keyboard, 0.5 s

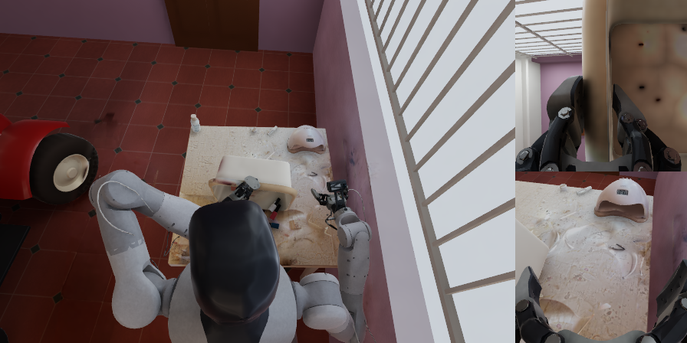R 310 1012 557, -23 25 94, 97 1 23, 126. L 15 889 499, 73 -10 68, 1 99 13, 27. Camera 1213, 2 85 52, 100 -2 0

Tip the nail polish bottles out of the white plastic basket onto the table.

L> a1 r2 s9 i3 x27
